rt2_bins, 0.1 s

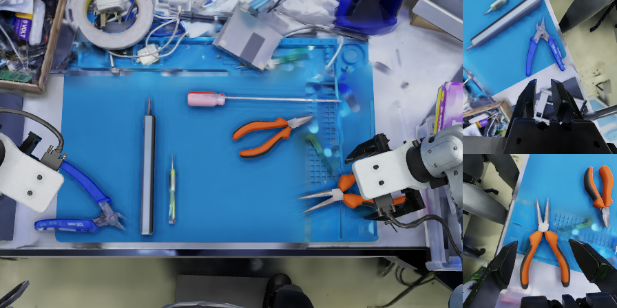R 259 -193 39, -18 50 -85, 95 31 -2, 76. L 240 250 93, -13 -23 -97, -89 46 1, 21. Camera 141 5 847, 19 -1 -98, 4 -100 2

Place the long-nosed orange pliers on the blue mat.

0 128 128 128 129 128 127 18 128 128 128 128 128 128 186
